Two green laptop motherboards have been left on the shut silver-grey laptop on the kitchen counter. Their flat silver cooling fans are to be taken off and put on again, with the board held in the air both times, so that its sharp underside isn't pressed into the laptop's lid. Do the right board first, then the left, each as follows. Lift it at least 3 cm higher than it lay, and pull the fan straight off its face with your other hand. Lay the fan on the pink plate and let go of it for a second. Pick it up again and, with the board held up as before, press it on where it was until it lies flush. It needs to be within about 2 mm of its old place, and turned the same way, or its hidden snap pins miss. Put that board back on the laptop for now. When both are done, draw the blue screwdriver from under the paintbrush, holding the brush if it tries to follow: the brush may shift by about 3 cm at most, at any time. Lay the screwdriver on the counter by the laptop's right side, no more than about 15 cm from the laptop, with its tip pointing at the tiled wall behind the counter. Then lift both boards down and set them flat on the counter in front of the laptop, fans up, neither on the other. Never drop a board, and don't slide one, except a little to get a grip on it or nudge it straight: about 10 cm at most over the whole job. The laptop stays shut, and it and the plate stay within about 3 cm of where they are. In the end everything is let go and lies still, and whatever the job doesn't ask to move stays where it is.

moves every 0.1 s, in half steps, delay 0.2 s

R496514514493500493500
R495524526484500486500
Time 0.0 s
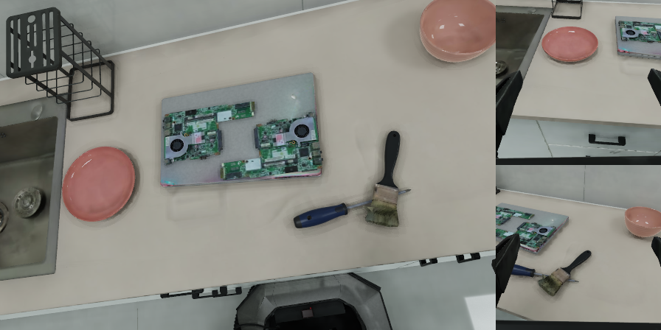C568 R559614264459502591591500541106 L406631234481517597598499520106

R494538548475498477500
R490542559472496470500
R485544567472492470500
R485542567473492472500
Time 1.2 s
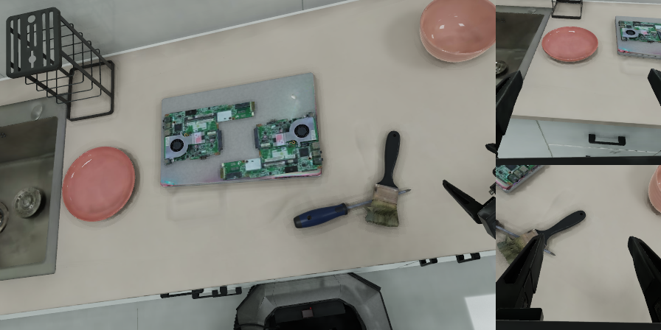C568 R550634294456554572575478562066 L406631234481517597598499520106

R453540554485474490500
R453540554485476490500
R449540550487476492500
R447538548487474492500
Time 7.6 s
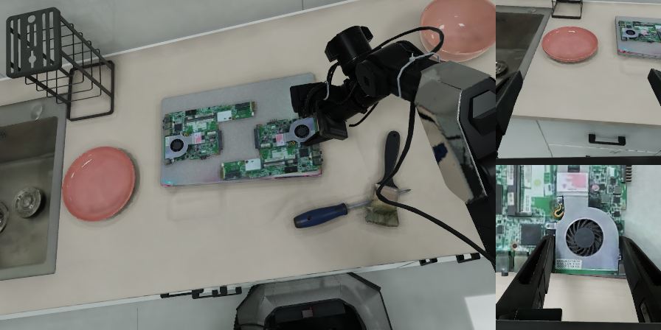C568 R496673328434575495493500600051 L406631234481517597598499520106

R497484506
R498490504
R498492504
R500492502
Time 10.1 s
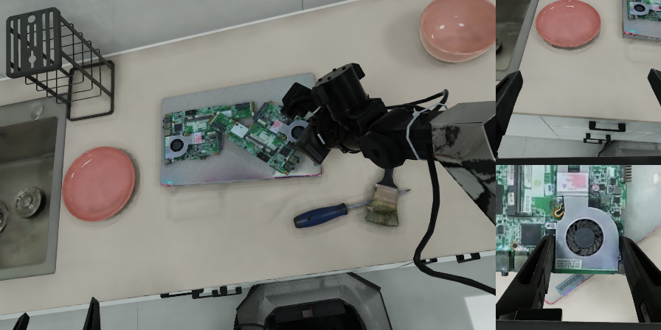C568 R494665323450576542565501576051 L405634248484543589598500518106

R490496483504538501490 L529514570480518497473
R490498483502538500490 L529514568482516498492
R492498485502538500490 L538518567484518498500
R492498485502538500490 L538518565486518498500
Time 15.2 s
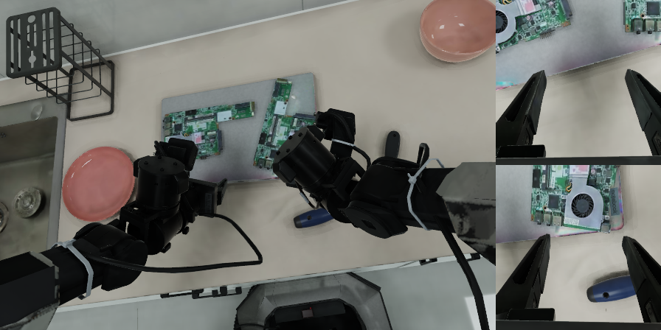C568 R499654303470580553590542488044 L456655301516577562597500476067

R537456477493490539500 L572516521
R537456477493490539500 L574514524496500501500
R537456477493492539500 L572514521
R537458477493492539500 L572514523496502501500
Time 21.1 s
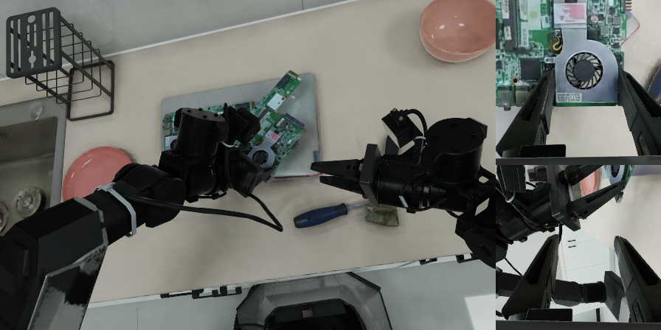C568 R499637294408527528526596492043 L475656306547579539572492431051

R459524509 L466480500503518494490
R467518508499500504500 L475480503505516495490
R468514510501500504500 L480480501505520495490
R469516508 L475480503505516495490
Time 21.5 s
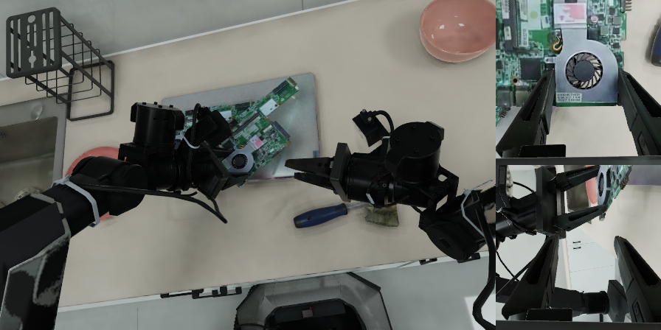C568 R490640297407522528521597493043 L467653304557577529557489419051

R473514507500500502500 L479484505505512495490
R479510503 L486488502502510496490
R482510502502498502500 L490488503502508496490
R482510502 L492488503502508496490
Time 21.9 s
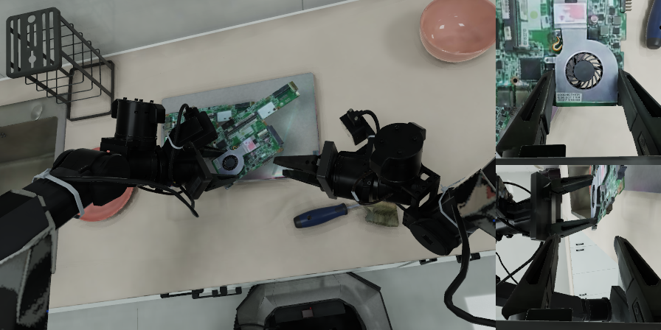C568 R485642299406520528519598494043 L463651303562575522546488412051

R482510502500500502500 L489488505504508497490
R482508502 L489488505504510497490
R484508502500500502500 L492490503502508498490
R490506501 L495492505
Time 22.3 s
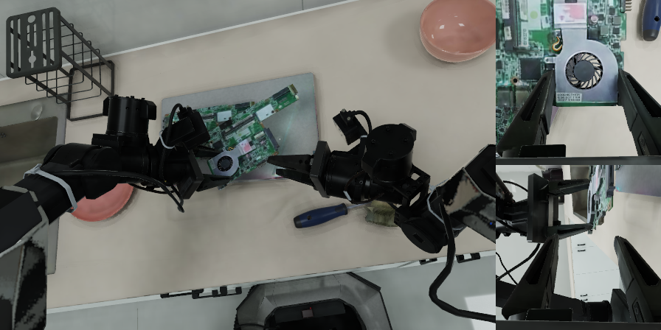C568 R483643300406518529517598494043 L460650303564574519540488409051

R494506497 L499492506
R496504498 L501492504
R496504498 L503492504
R496504498 L503492504
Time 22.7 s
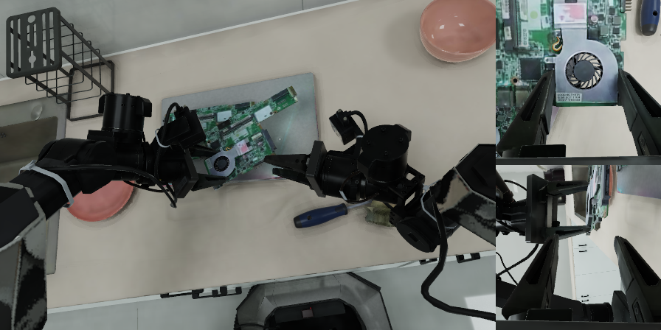C568 R482643300406517529516598495043 L460650303564575517539487409051

R496504498 L503494504
L502494502
L502496502
hold
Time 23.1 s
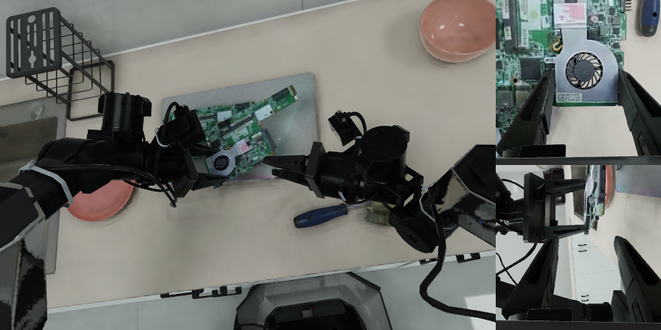C568 R481644300406518528517598494043 L460649303565574518539487409051

hold
R485504504
R469512508
R463516507498500502500
R467516506
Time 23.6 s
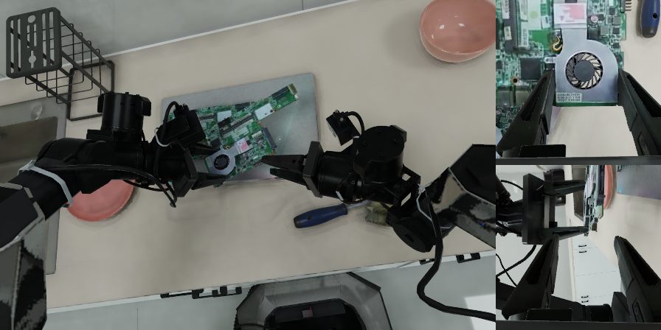C568 R480644301406517529516599495043 L460649303565574518539488409051

R473512505
R479508505
R483508504
R490506503
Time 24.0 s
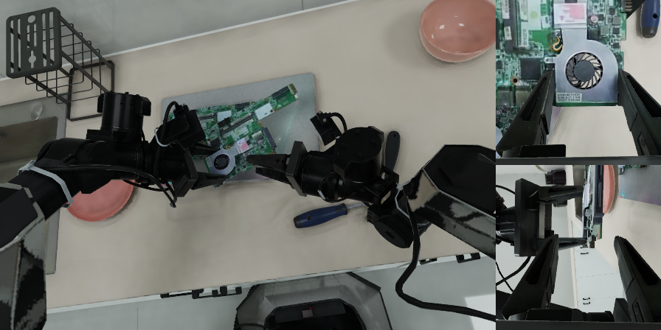C568 R474646302406516529515599494043 L460649303565574518539488409051

R488506502
R486504502
R486506502
R490504503
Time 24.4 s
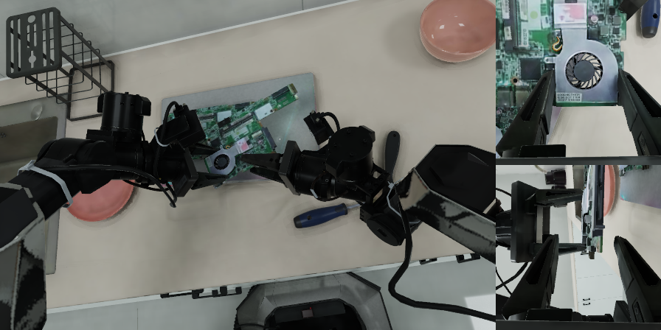C568 R471647303406516529515599494043 L460649303565574518539488409051

R496504501
hold
R500502500498500500460
R500502500498500500460
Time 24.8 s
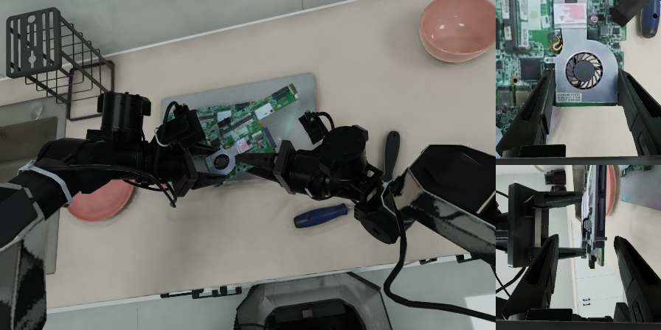C568 R470647303406516529515599494043 L460649303565574518539488409051

R500502500500500500471
R500502500500500500491
hold
hold
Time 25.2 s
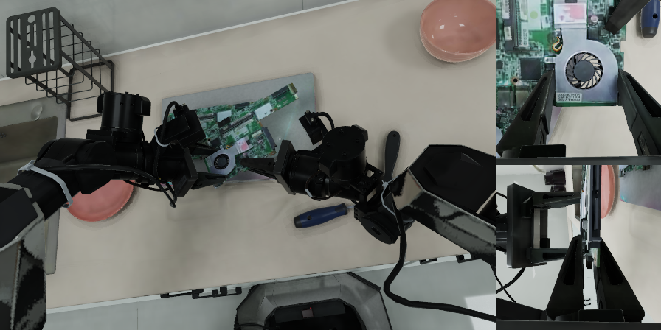C568 R470647303406517529515599493005 L460649304565574518539488409051

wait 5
L500494500
L498490500
L498482502
L496476501
L488468502502498498490
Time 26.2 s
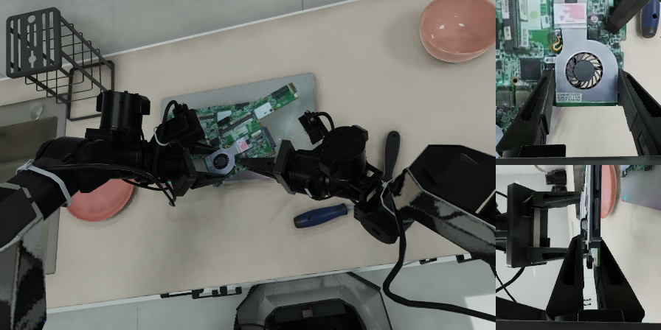C568 R469647303406516529515599494005 L460648304565574518539488409051

R502506500 L479462503
R502510500 L455470504504494501490
R504506502 L431486507505488505490
R500486502 L421516502499488506490
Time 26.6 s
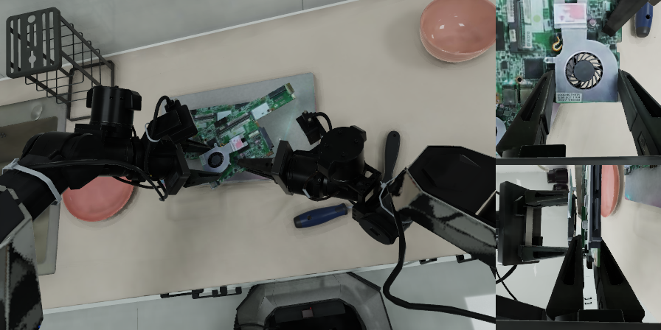C568 R469648302406517528516598493005 L457643304565573519539488409051

R498478504505500505496 L422530496495488505490
R498484502 L424532496495488505490
R498490502 L424532496497488506490
R500496500 L426530498497488506490
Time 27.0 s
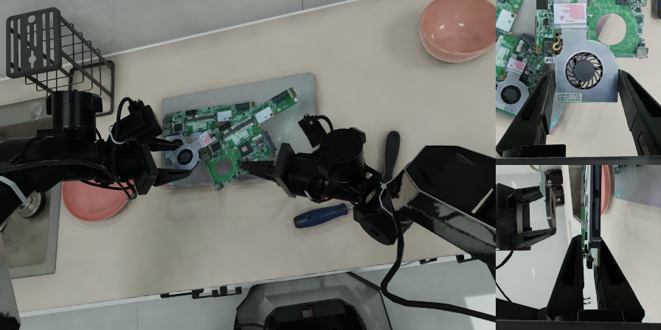C568 R469649302406518528517598492005 L443644305562575525546491412051

L426530496497486506490
L426528496497486506490
L424530494497488506490
L424530496497488506490
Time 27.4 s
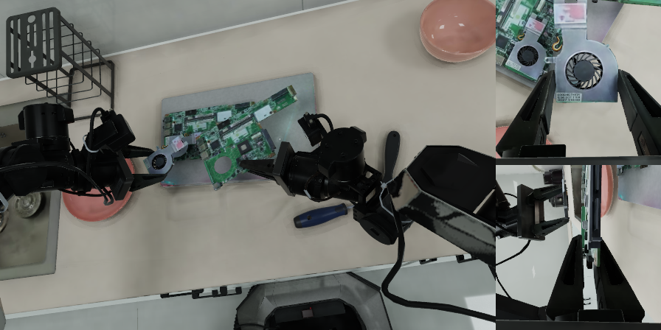C568 R469648303406517528516598493005 L428649305557577530554493416051

L424532496497488506490
L426534496498488504490
L426532496498488504490
L426532494495488505490
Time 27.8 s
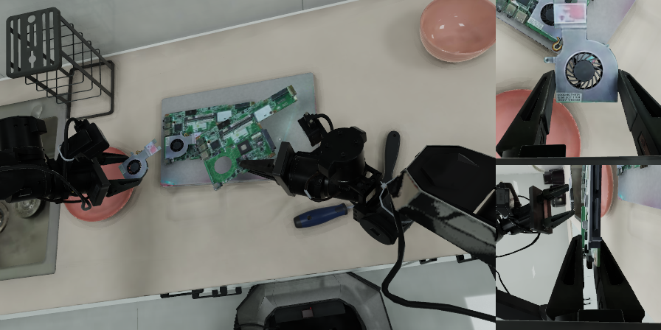C568 R469648303406517528516598493005 L414653305552578535559496420051

L426532494495488505490
L426532496498488504490
L424532496498488504490
L428540497498488504490
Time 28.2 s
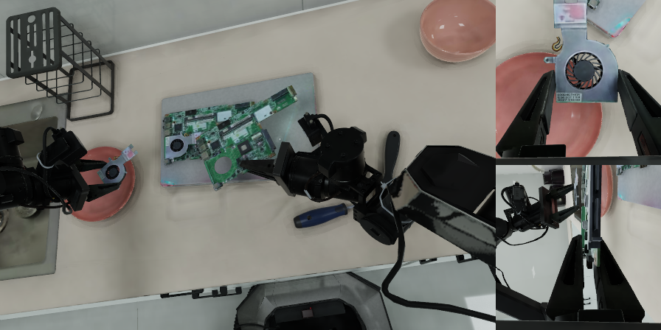C568 R469648303406517528516598493005 L402657305548580537564498423051

L432544497498488504490
L444556497498490504490
L452562496496492503490
L473546492496496501490
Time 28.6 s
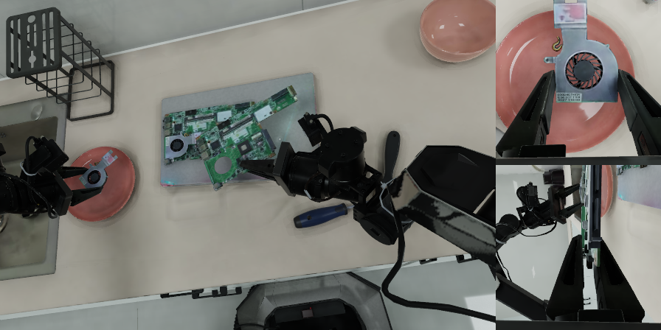C568 R469648303406517528516598493005 L388664305542580542570501429051

L485546492
L493546493
L493550493496498499490
L495538489494496499490
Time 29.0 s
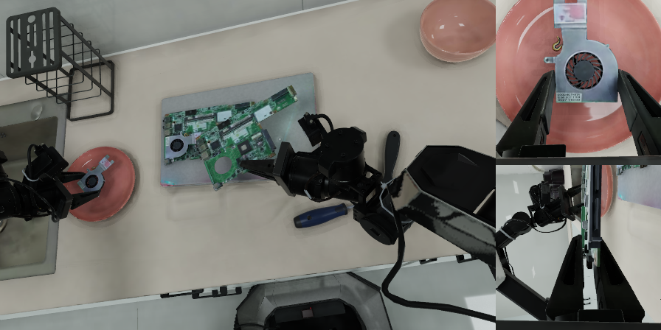C568 R469648303406517528516598493005 L384671306541581543571501430051

L497528494
L499526494
L499524494
L501520490
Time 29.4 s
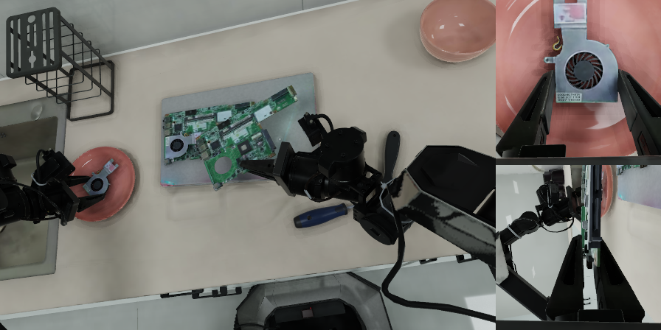C568 R469648303406517528516598493005 L383677306540581543572502430051

L499512494
L499510494
L499508494
L501508494496500499516
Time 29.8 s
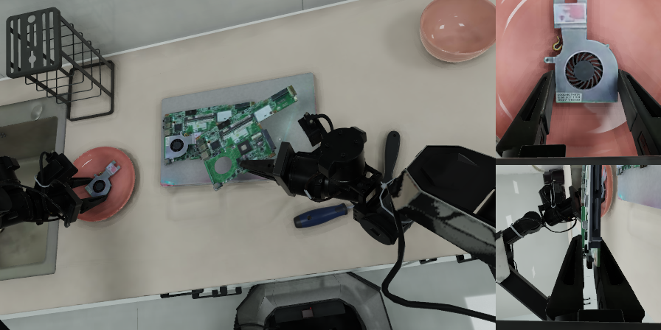C568 R469648303406517528516598493005 L383678305540581542572501430051

L501508494498500500516
L501506496498500500514
L501504496
hold
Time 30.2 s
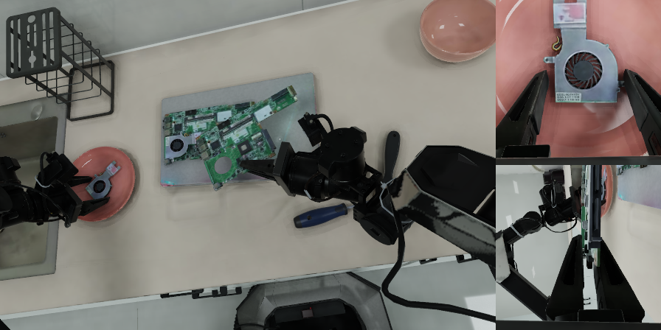C568 R469648303406517528516598493005 L383679305540581542572501430064

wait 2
L500494500
L500486500
L498480500
L498478502
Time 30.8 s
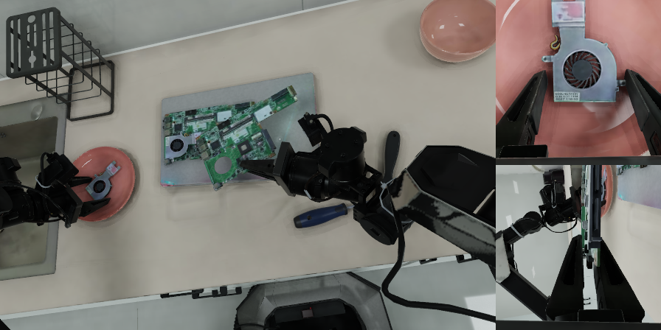C568 R469648303406517528516598493005 L384679304541581541572500430065

L498482504
L498490504
L500494502
L500494502
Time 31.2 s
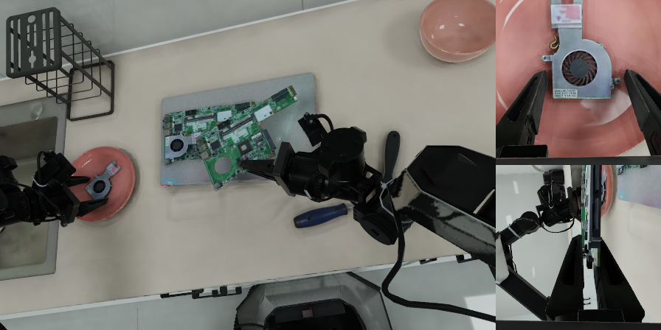C568 R469648303406517528516598493005 L384677304541582541572499430065

L498494502
L498496502
L500496502
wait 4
L500506502
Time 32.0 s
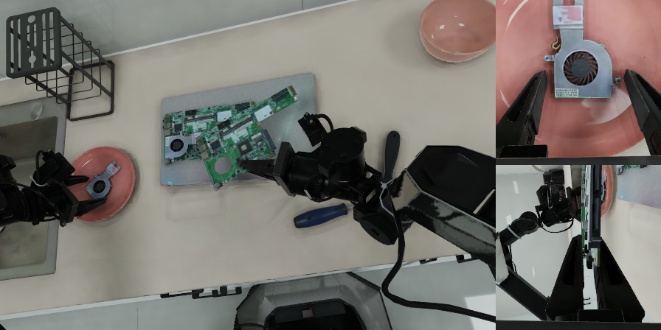C568 R469648303406517528516598493005 L383676304540582541572500430065

L499512504
L499516506498500500500
L502518502
L502516502
L502510500
L502508500
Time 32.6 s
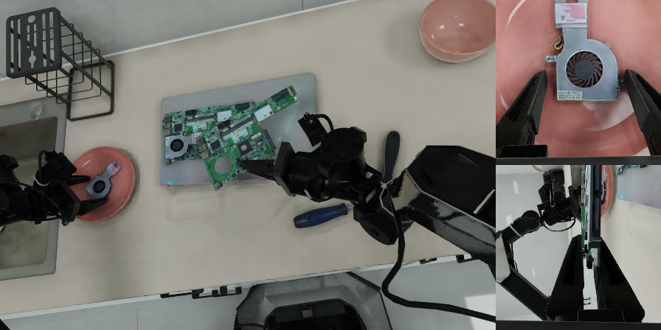C568 R469648303406517528516598493005 L383678305540582541572500430065

L502504500
L502504500
L502504498
L502504498
hold
L502502500498502500460
L500502500500500500460
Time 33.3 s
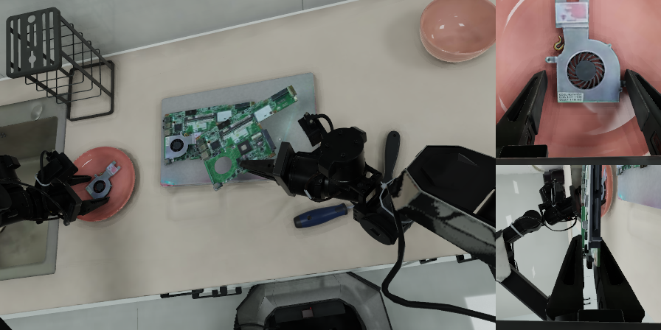C568 R469648303406517528516598493005 L383679305540582541572500430065

L500502500500500500460
L500500500500500500460
L500500498498500500460
L500500500500500500460
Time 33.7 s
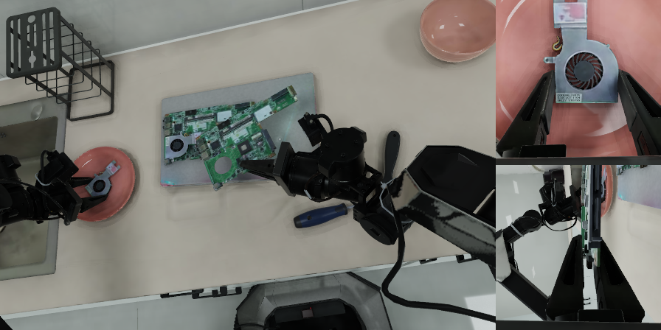C568 R469648303406517528516598493005 L383679305541582541572500430050

L500486498
L500472500
L506446501
L509426505502502500490
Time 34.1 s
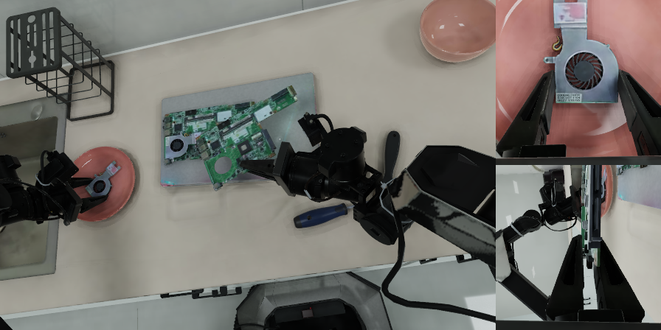C568 R469648303406517528516598493005 L384679305541582540572498430050

L525422507504506501490
L539430507504508501490
L558442503502510498490
L564450502502510496490
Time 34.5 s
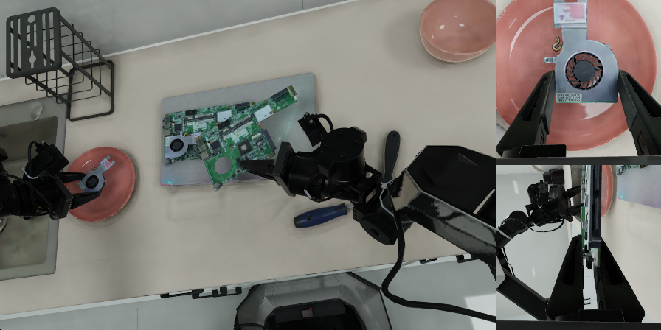C568 R469648303406517528516598493005 L387668305542582539570497429050

L570460503502510496490
L572466501501510496490
L575472500501512496490
L573472497501512494490
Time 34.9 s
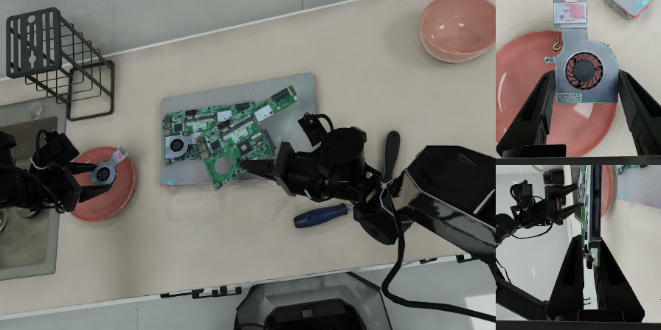C568 R469648303406517528516598493005 L399660305546581536566497425050

L573472497501512494490
L573470499501512496490
L575470500501512496490
L575470500502510496490
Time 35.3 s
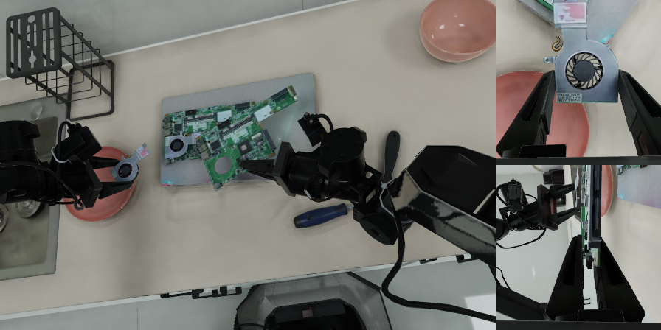C568 R469648303406517528516598493005 L415655305552580531559493419050

L574468502503510494490
L575468500503512494490
L573470499502512496490
L573468499502512496490
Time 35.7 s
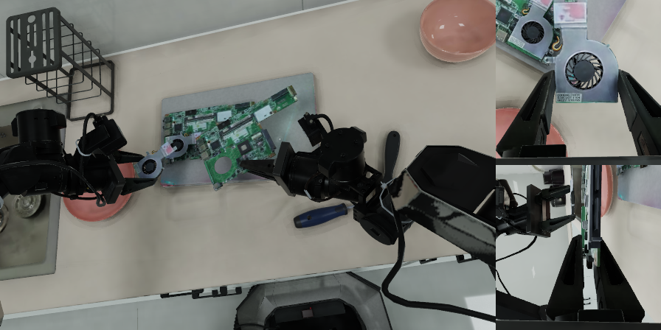C568 R469648303406517528516598493005 L429651304556578527553491416050

L574466502503512494490
L574468502501512494490
L574472502501512494490
L568478501502510496490
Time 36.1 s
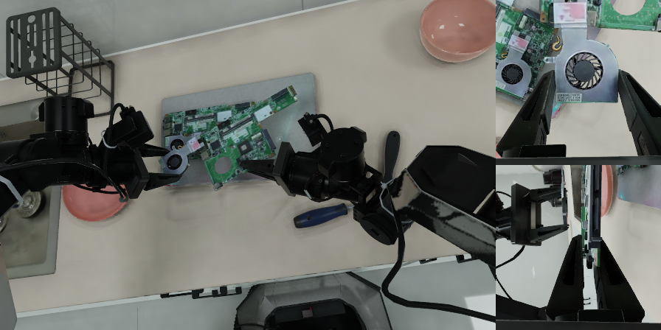C568 R469648303406517528516598493005 L443645304560577523546490412050

L546486500502508498490
L538494499502506496490
L534500500501504496490
L534502500
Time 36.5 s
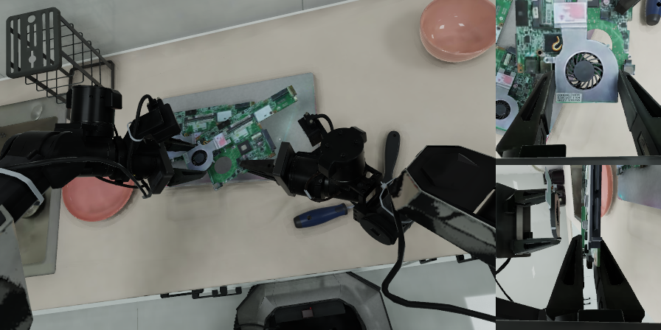C568 R469648303406517528516598493005 L452643304562576520542489410050

L528502500500504498490
L520500501
L514502502
L508506501
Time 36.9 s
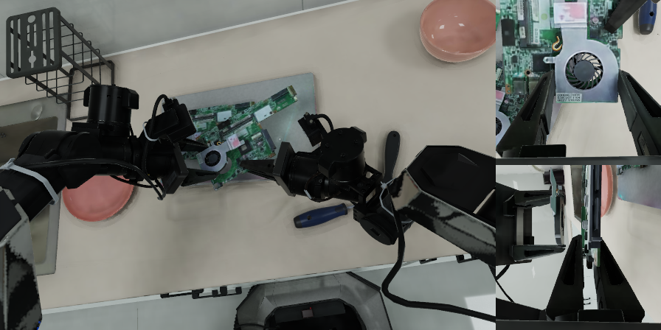C568 R469648303406517528516598493005 L458645303564575518539488409050

L506510499
L506514499
L506512499
L504508499
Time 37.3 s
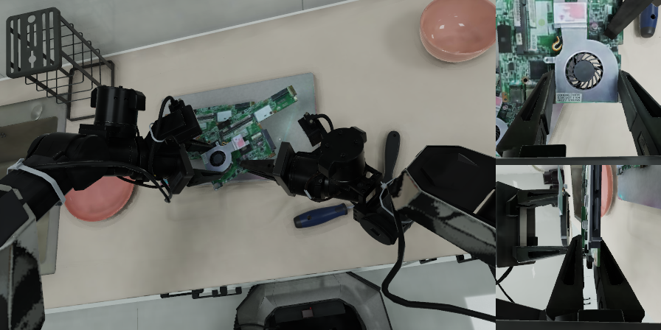C568 R469648303406517528516598493005 L459646304564575518539489409050

hold
hold
L502496502
L500496502
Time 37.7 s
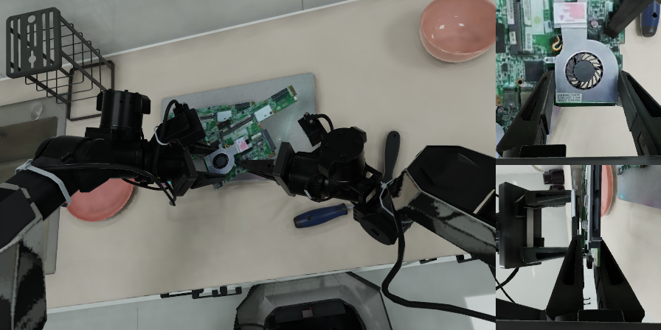C568 R469648303406517528516598493005 L460648303564575518539488409050

L500496500
L498500498
L496504498
L496508498
L498508498
L500510498
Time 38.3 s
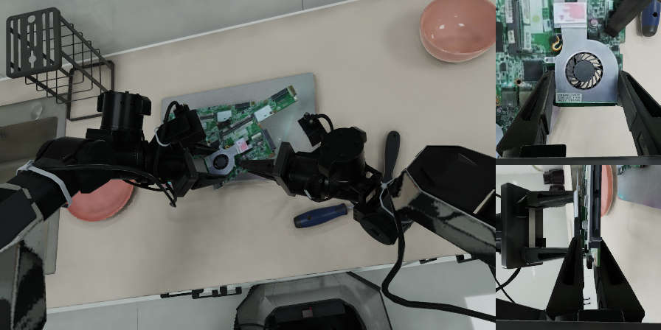C568 R469648303406517528516598493005 L460649303564575518539488409050

L498512500
L498514500498502500490
L498518498
L498518500
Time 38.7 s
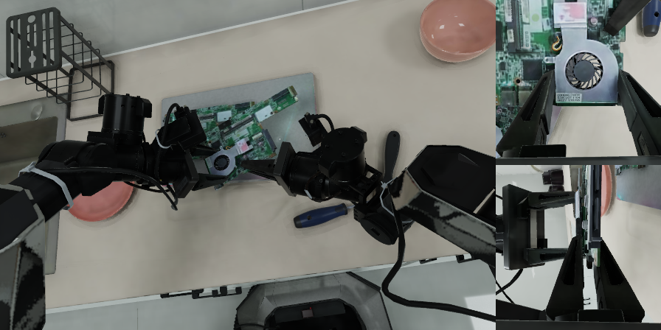C568 R470649303406518529516598492005 L460650303565574518539489409050

R498496500 L498520498
R498494500 L496524498494500501490
R498494500 L497522496494500501490
R496492499 L496518498
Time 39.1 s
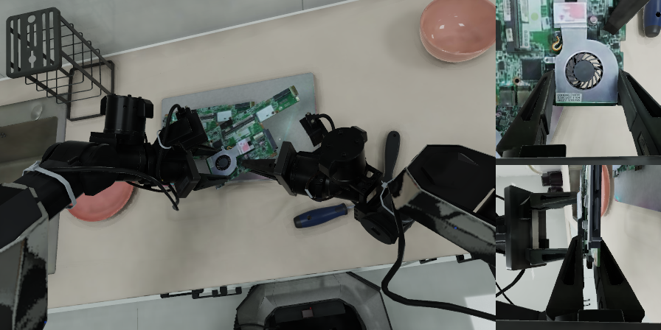C568 R470649303406519529517598492005 L460651304565573518538489408050

R496490499 L496516498
R496490499 L496516498
R498492498 L497514496
R498492498 L497514496
R498492500 L496514498
R498492500 L496512498
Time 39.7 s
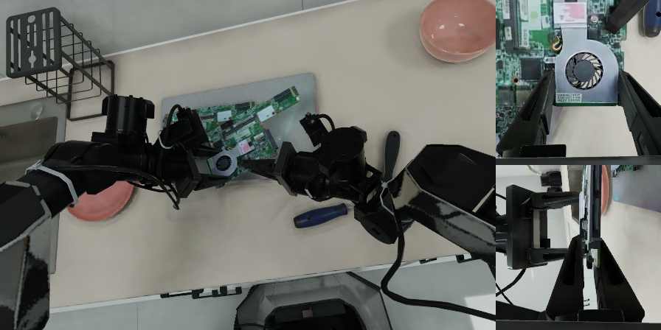C568 R470650303406519529517598492005 L460651304566573518538488408050

R498492500 L496512498
R498490500 L496508498
R498490500 L496508498
R498490500 L496508498
